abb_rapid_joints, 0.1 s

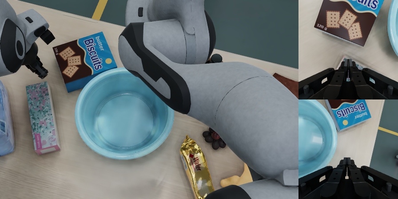R joints 7 34 27 -94 -8 139 -121, 633 138 186, 13 26 -96, 93 30 21, 1. L joints 22 10 -3 -136 -13 146 11, 490 405 111, 7 -12 -99, -44 -89 7, 1. Camera 122 -48 1037, 39 14 -91, 35 -94 0
T_ROB_R: MoveAbsJ [7.0,34.4,26.8,-93.5,-8.2,138.6,-120.9], vmax, fine, tool0;
T_ROB_R: g_MoveTo 1.4;
T_ROB_L: MoveAbsJ [22.4,9.7,-3.5,-135.7,-12.8,146.2,11.2], vmax, fine, tool0;
T_ROB_L: g_MoveTo 1.5;

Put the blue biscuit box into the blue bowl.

T_ROB_R: MoveAbsJ [9.2,40.0,26.9,-87.1,-10.1,137.3,-123.4], vmax, fine, tool0;
T_ROB_R: g_MoveTo 0.3;
T_ROB_L: MoveAbsJ [23.3,11.7,-4.0,-133.5,-13.7,145.7,16.0], vmax, fine, tool0;
T_ROB_L: g_MoveTo 0.0;
